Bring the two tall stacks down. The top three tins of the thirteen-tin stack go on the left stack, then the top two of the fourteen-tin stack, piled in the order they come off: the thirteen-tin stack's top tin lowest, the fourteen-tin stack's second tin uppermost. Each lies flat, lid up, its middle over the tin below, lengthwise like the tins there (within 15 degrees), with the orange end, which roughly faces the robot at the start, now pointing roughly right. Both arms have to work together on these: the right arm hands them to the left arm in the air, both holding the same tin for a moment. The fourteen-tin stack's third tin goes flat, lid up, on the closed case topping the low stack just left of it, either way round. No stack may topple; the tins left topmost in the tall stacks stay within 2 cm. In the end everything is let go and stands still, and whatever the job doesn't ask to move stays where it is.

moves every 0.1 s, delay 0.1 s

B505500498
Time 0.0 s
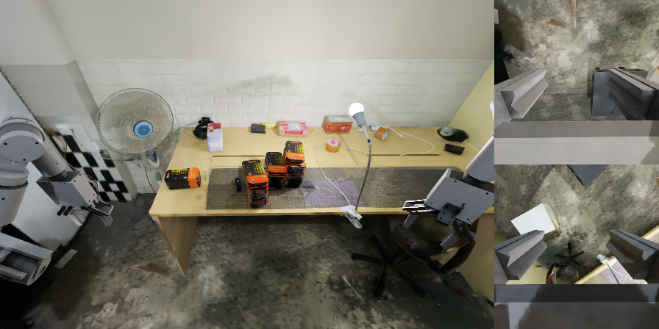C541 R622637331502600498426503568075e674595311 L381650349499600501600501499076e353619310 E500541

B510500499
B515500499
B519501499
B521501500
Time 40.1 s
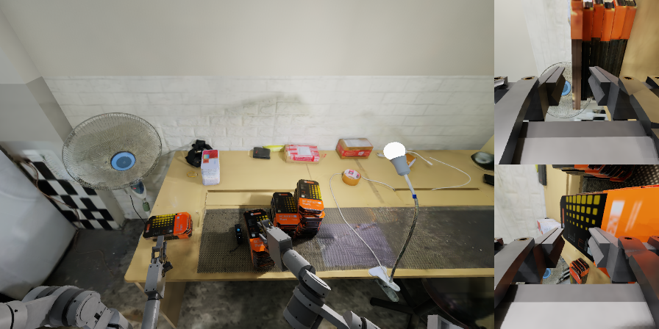C541 R513679363472559576515580442033e597646256 L410710370485499599502600502033e407637290 E500541

R501500496 L501487499
R501500496 L501485503
R502500495 L500491507
R501500494 L498497512
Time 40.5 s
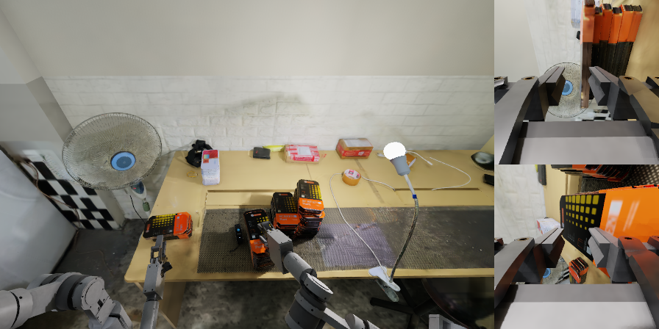C541 R513679361472559576515580442033e598646255 L411705370485499599502600502033e406635296 E500541

R501500494 L498499513
R502500493 L498499513
R502500493 L499499513
R501500494 L498500512
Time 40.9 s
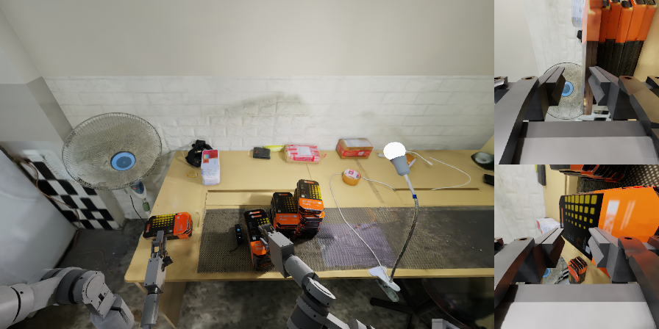C541 R514679359472559576515580442033e599646253 L410705375485499599503600502033e406634298 E500541

R501500494 L498500512
R502500493 L498499513
R502500493e507500500 L499499510
R502500494e507501501 L499499506
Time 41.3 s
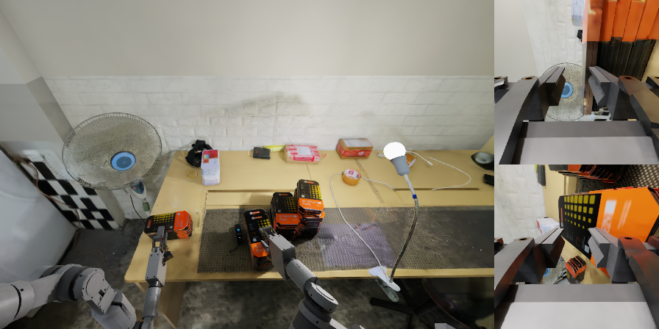C541 R514679356472559576515580442033e600646251 L409705380485499599503600502033e406633301 E500541

R506490480 L502489489
R509479466 L504478474
R510476460 L505474470
R511475460 L505473470
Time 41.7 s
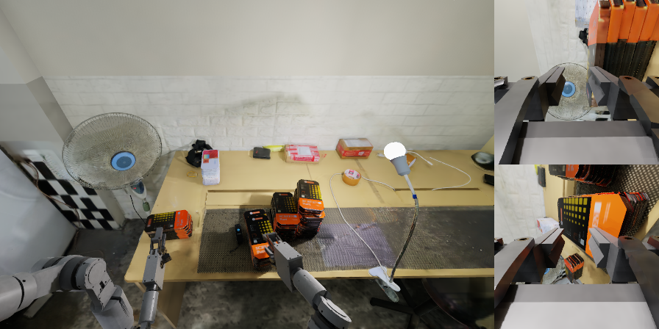C541 R518672345472560575515580442033e603646245 L411698372485499599502600502033e405630305 E500541

R507486476 L503484483
R502497493e504500500 L501495496
Re503501505
hold
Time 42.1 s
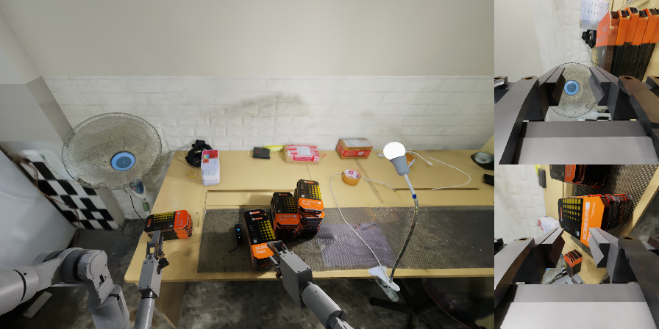C541 R519669338472560575515580442033e605645240 L411694367485499599502600502033e405628308 E500541

hold
hold
R501505499506500502500 L504498500500502500500
R501509498511500503500 L508495499500504500500
R502513495513499502500 L510493499500505500500
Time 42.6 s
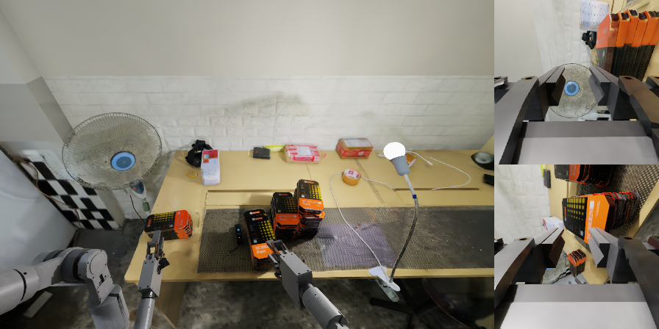C541 R519670338471553580512585448033e610645239 L413693367488499599503600501033e405628309 E500541

R502511496514500503500 L509493500500505500500
R503512496514500503500 L509494500500505500500
R502511496513499503500 L509494499500505500500
R502511496513499502500 L509493499500505500500
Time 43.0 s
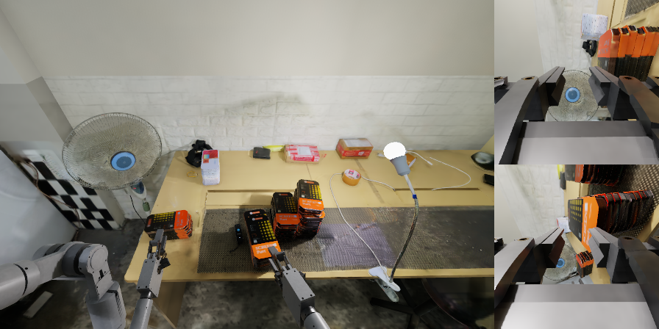C541 R521676336469535588505593465033e619645238 L417691367495499600503600501033e405626311 E500541

R502510497514500502500 L509493500500505500500
R501509498514500502500e498501505 L509494499500505500500
R501509497514500503500e493501501 L509494499500505500500
R501510497512500503500 L509493499500505501500
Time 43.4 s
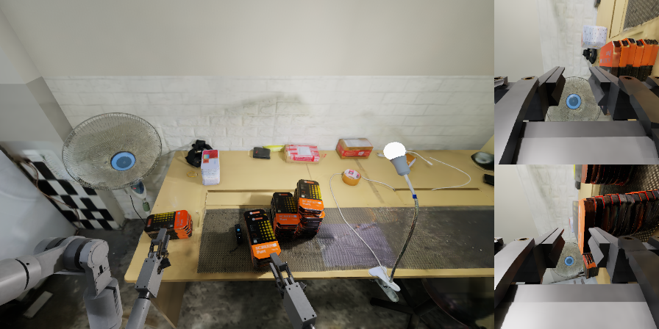C541 R522681335468516594500599483033e620645242 L420688366502499600503600501033e405624313 E500541

R500509499511500502500 L510493499500505501500
R498508505506500501500e486501499 L510493500500505500500
R496508507e489499492 L509494500500505500500
R496504510 L509494499501505500500
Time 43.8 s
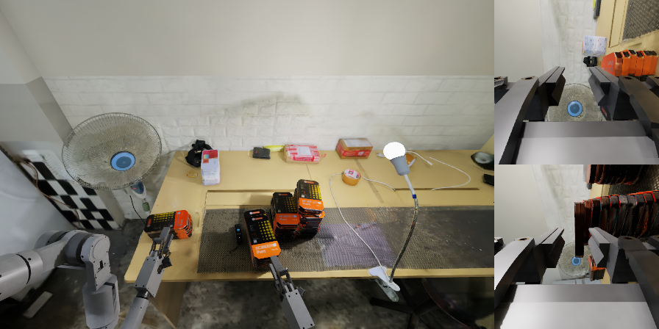C541 R521684337468506595498600493033e616646243 L424685366510499600503600500033e406623316 E500541

R496503510 L509493499501506500500
R496501512 L509493499500506500500
R496500513e493500500 L509493499500505500500
R497500510e493500497 L509494499500505501500
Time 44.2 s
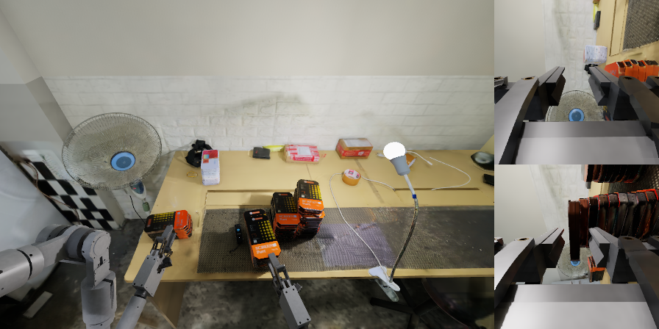C541 R520685341468506595498600493033e614646243 L428683365518499598503600501033e406621318 E500541

R498500506 L510494499500505501500
R499500503500500500467 L510493499500505500500
R499500501500500500467 L509493499500505500500
R500500500500500500478 L509494499500505500500
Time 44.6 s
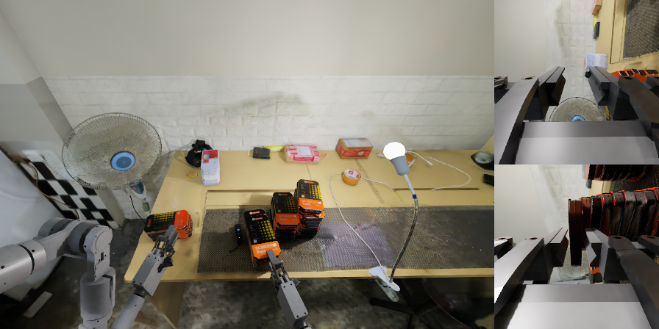C541 R519686343468506595498600493014e613646243 L432680365525499597502600500033e407619320 E500541

R500499500500500500487 L509494500500505500500
R500499500500500500487 L509493499500505500500
R500500501500500500487 L509493499500505500500
R501491496501500500490 L514491498500508501500
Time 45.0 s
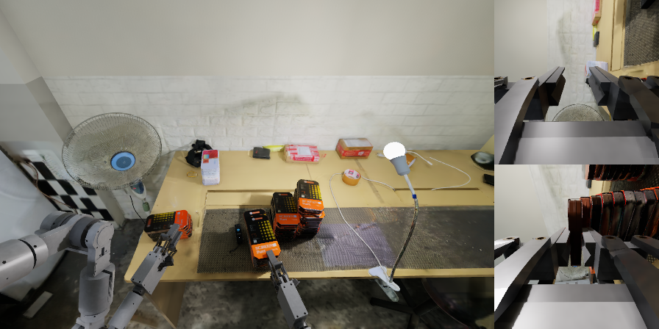C541 R519686343468506595498600493014e613646243 L436678364532499595502600500033e408616322 E500541

R503481490503500501490e506497487 L519487498500510501500
R497474495503497501490 L526482497500514500500
R489470502503493500490 L532478496500518500500
R482469509502490500490 L534476496500519501500
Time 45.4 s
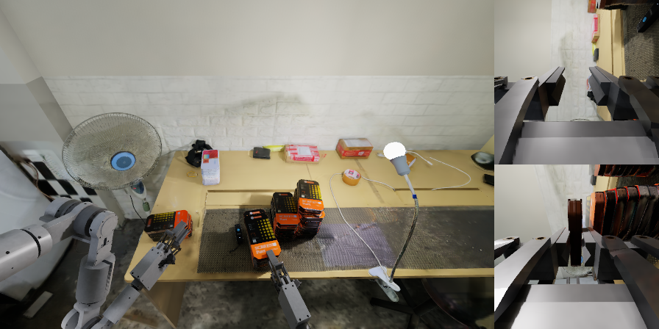C541 R517677340463503593498600495014e617645242 L446671363551500586501600499033e412610327 E500541

R478470514502488499490 L534476496501519501500
R476469515502487499490 L534477496501519501500
R476469515502487499490 L534477496500519501500
R478472513502489500490 L531479496500517500500
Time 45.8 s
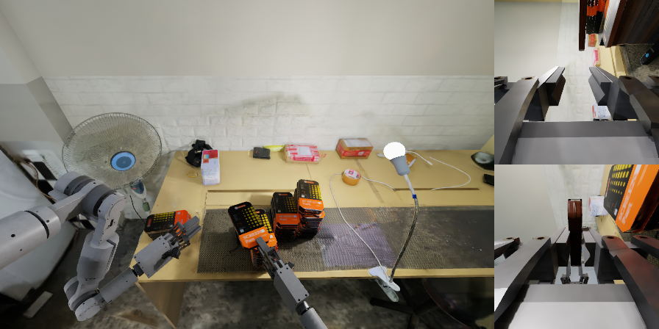C541 R507664346447502585500600498014e623646249 L460662361572500569500600499033e418599333 E500541

R480476512502490500490 L527481496500515500500
R485482508501492500490 L520486497500511501500
R490486506501495500490 L514489499501508501500
R495493503 L507495499500504500500
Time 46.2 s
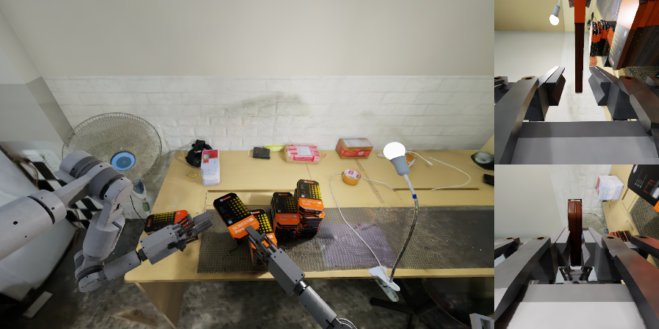C541 R500657349437500578500600499014e626645256 L469655360583501556500600500033e423591336 E500541

R499498501 L502499500
hold
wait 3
L505500499
L510501498
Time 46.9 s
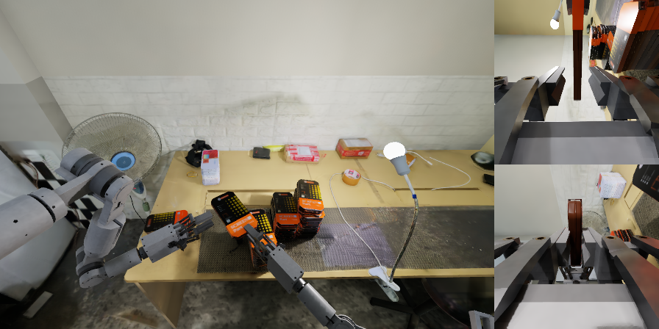C541 R500656349437500577500600500014e626645257 L470656359584501555500600499033e424590336 E500541

L512501499499500499500
L512501499
L511501502
L511500505
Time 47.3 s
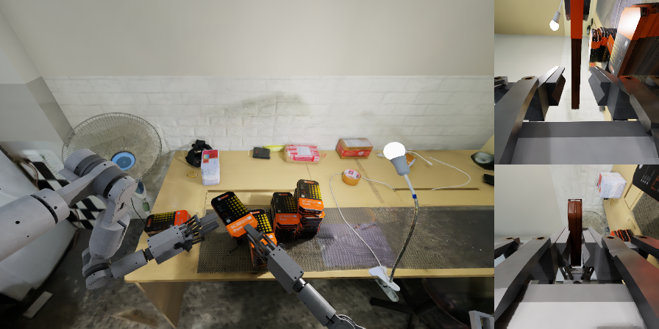C541 R500656350437500577500600500014e626645257 L475656359584501555500600498033e427590335 E500541

L510499507
L510499507
L508500506
L506500504
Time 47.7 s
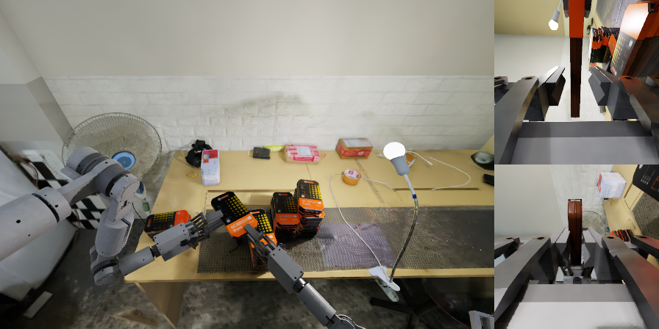C541 R500656350437500577500600500014e626645257 L479656362584501555500600498033e428588335 E500541

L503500502500500500467
L501499501500500500467
L500499500500500500478
L500500500499500500487
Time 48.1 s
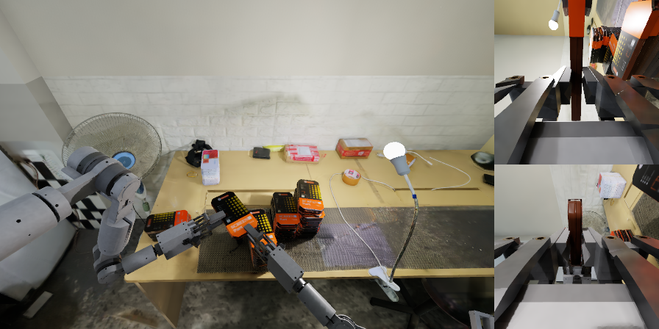C541 R500656350437500577500600500014e626645257 L480656362584501555500600499013e429588335 E500541

L500500500499500500487
L500499501500500500487
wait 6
R500499500500500500521
R500500500500500500521
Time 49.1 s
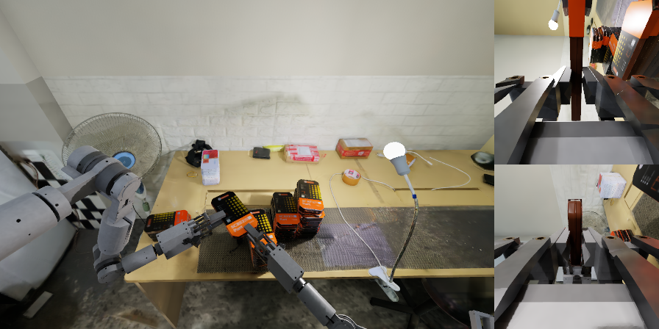C541 R500656350437500578500600500015e626645257 L480656362584501555500600498013e429587335 E500541

R502500497500500500519
R504500495500500500505 Le494499503
R510492489 L497492497e494494505
R514485483 L493484495
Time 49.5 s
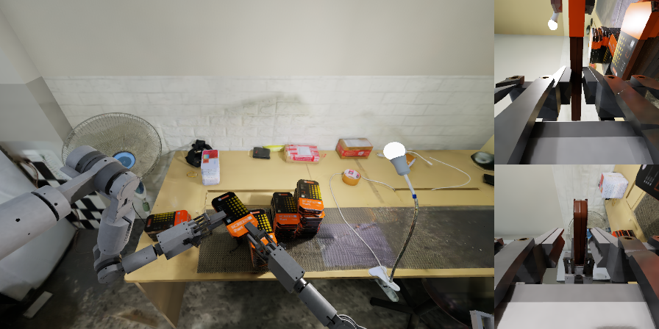C541 R501653348437499577500600501033e628645255 L479655362584501555500600497013e428586336 E500541

R517481480 L491479494
R519480478 L489477494
R512489487 L494486496
R504499496 L499495499
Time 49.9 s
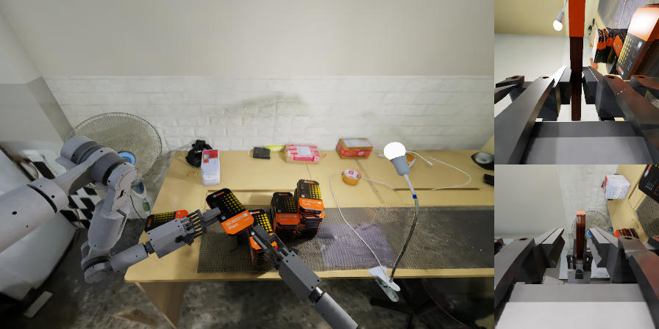C541 R508646339437499577500600501033e633643247 L476648360584501555500600497013e427582338 E500541

hold
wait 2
L500502502500499499490e497503500
L498510508501495498490e494513497
L494519516502488497490e489526494
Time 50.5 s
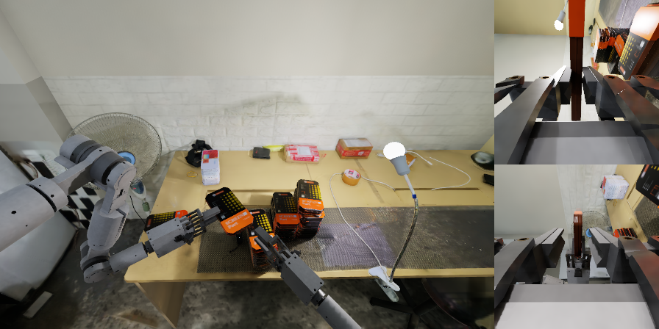C541 R508647339437499577500600500033e634643246 L476649361582500557502600498013e426585337 E500541

L487528524502482495490e484536489
L475535530502476494490e480545484
L458541533501470495490e476549480
L440546532499465497490e473549476
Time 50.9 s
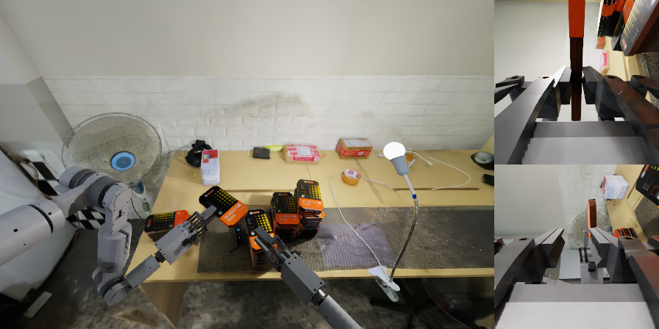C541 R508647339437499577500600500033e634643246 L466662374558492581509600504013e418601331 E500541

L422550526498462499490e471547472
L408551516497461500490e471544469
L402549504496463501490e473538470
L408543494495468502490e476530473
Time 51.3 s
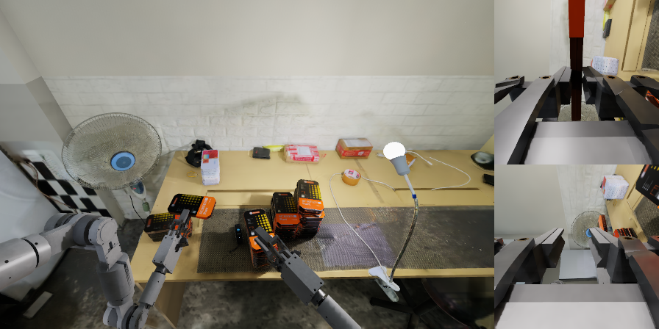C541 R508647339437499577500600500033e634643246 L430682381506494600507600505013e408618320 E500541

L426532488496475502490e481521479
L454519490497485502490e489512487
L482508496499495501490e495504495
L496501500
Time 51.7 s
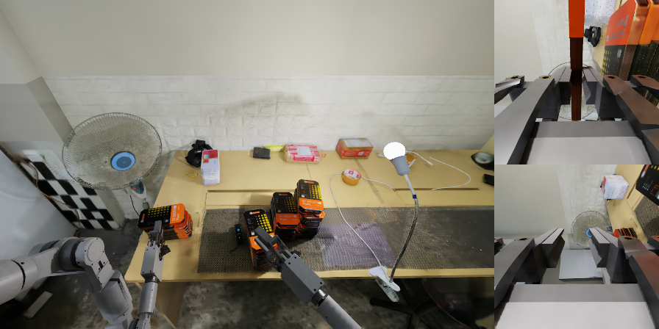C541 R508647340437499577500600500033e634643246 L409691378482499598503600502013e402625313 E500541

hold
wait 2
R501499503e499500500
R504496512500503500500e495501502
R509495522499507500500e490503504
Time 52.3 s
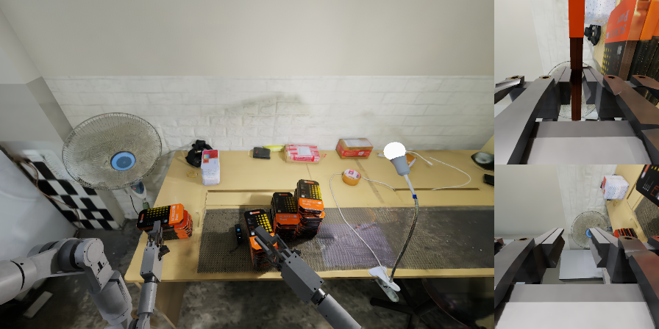C541 R509647341438500578500600500033e633643246 L409691378482498598503600502013e402625313 E500541

R513494532498510501500e485504506
R517495539497512501500e481505508
R520499544496513501500e478505510
R521505544493514500500e475505511
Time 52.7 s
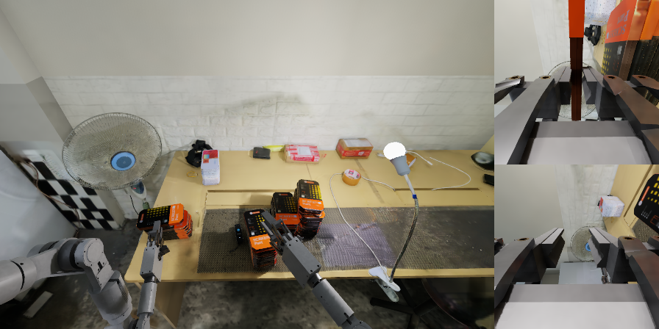C541 R516645357452503588500600497033e626645249 L409691378482498598503600502013e402625313 E500541

R521511542491514498500e472505512
R517519537488513498500e471504513
R513526531486511497500e470503513
R506531522484508497500e470501512
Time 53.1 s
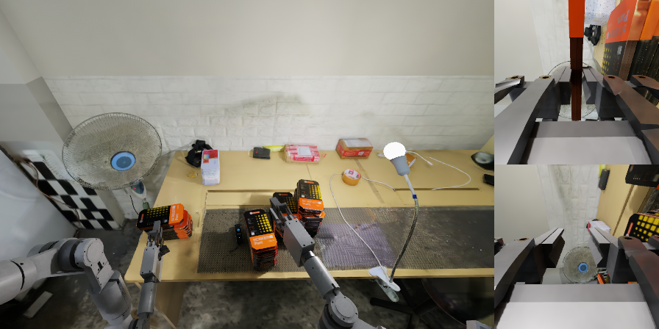C541 R523653373470519593504598481033e615646254 L409691378482498598503600502013e402625313 E500541

R499535514483505496500e471500511
R492536506483502496500e472499511
R486534498483499497500e474498510
R481530492484497497500e476498509
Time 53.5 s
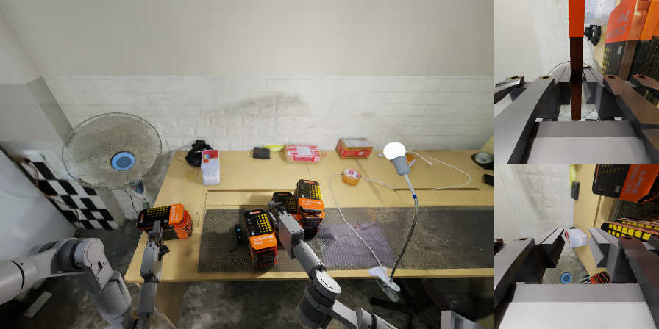C541 R521668377475544586510590457033e603647259 L409691378482498598503600502013e402625313 E500541

R479525489486496498500e479497508
R479520488488495499500e483498506
R483514490491496499500e488498504
R490507494495498500500e493499502
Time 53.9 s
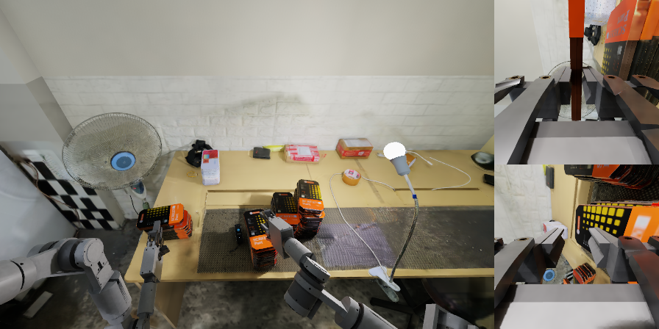C541 R513677372472559576516581443033e596646261 L409691378482498598503600502013e402625313 E500541

R496502497e498500500
hold
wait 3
R500501501 L501505500
R500503501 L501511499
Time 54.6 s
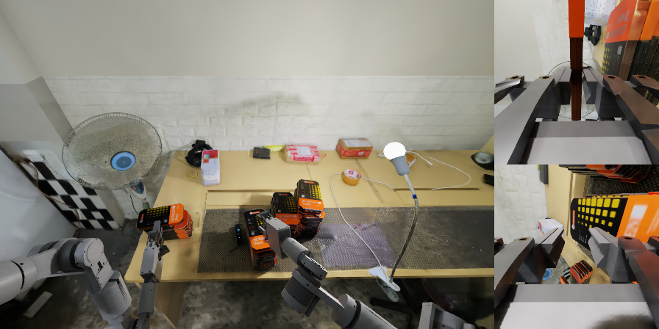C541 R513678371471560575516580442033e595646262 L409692378482498598503600503013e402626312 E500541

R500504501 L501513499
R499504501 L500514499
R500504501 L500514500
R500504501 L501514499
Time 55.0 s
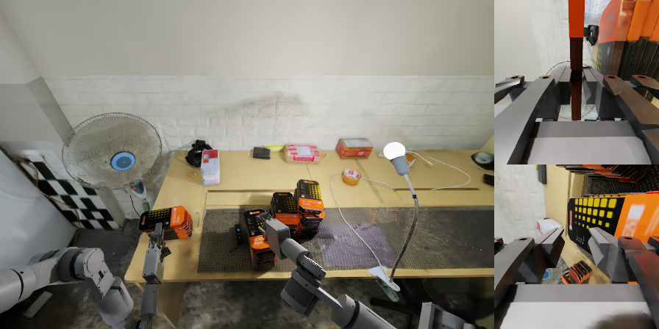C541 R512680372471560575516580442033e595646262 L409697378482498598503600503013e403629307 E500541

R500504501 L501513499
R500504501 L501513499500501500490
R500504500 L501514499
R500504500 L500514499
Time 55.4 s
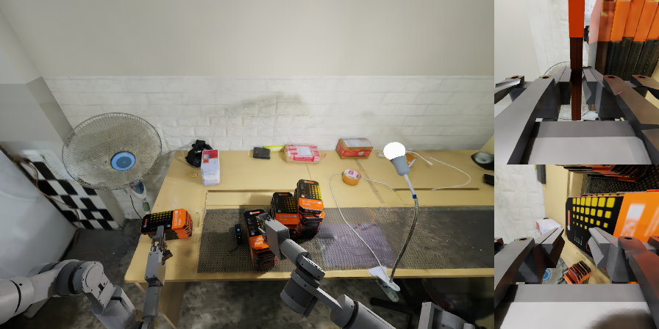C541 R512682372471560575516580442033e595646262 L409703378483498599503600503013e404633301 E500541

R499504501 L500511499
R499504501 L500508499
R501505496 L500504500500500500521
R502507492 L500501500500500500521
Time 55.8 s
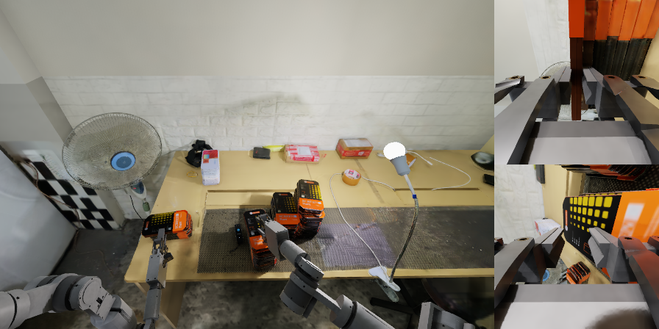C541 R512683372471560575516580442033e595646261 L409706378483498599503600503014e405636295 E500541

R502504492 L500500500500500500519
R502501493 L500500500500500500505
R502501493
R502500493
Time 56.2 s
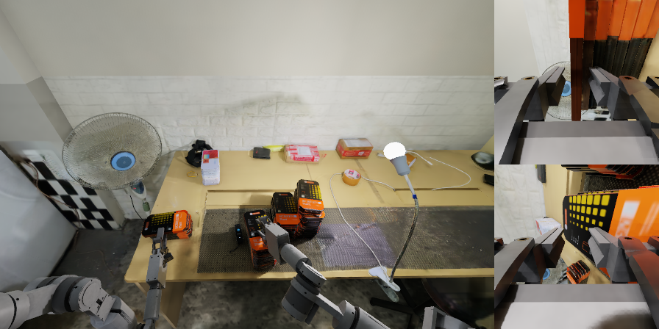C541 R512683370471559575516581443033e596646259 L409706378483497599503600503033e405636295 E500541

R502500493 L501499494
R502500492 L502499489
R502500493 L502499487
R502500493 L502499487
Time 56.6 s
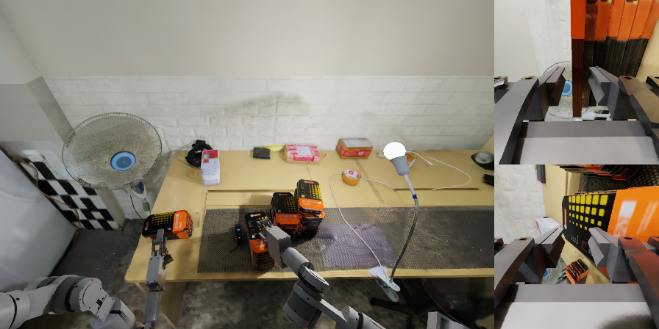C541 R513683367471559575516581443033e597646257 L410706375483497599503600503033e405636295 E500541

R502500493 L503498487
R502501492 L503497487
R502500494e507501499 L502492493
R502501495e507501501 L500487499
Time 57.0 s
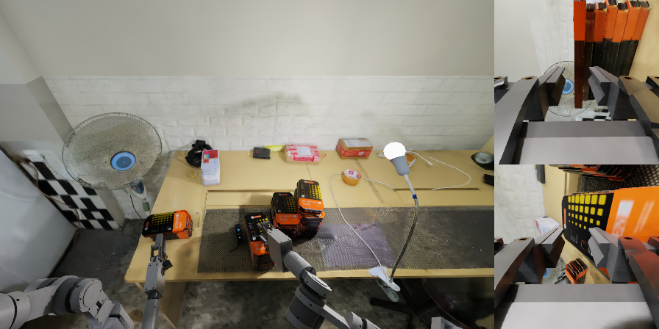C541 R513683364471559575516581443033e598646255 L411705369483498599503600502033e405635296 E500541

R502501495 L500484502
R501500497 L500491501
R501500496 L500496507
R502500494 L499499511
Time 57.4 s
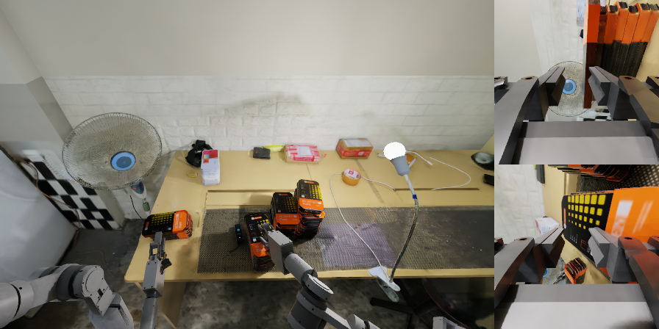C541 R514683363471559575516581443033e600646254 L411701370483498599503600503033e405633301 E500541

R502500493 L498499512
R502501492 L498500512
R502500492 L498499513
R502500493 L498499512
